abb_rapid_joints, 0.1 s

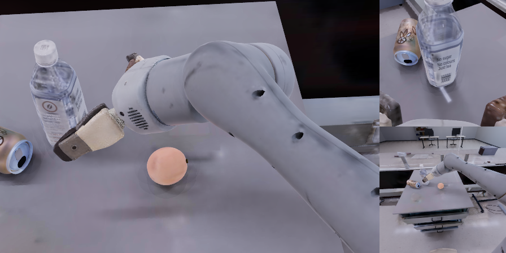R joints -5 20 42 72 17 46 -36, 621 91 109, 39 72 -58, 88 -48 0, 163. Camera 151 -28 662, 61 -2 -79, -4 -100 0
MoveAbsJ [-4.6,19.6,41.9,72.1,16.8,45.9,-35.9], vmax, fine, tool0;
g_MoveTo 163.0;

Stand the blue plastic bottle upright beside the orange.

MoveAbsJ [0.1,20.8,40.5,71.2,13.9,44.4,-32.1], vmax, fine, tool0;
g_MoveTo 134.1;
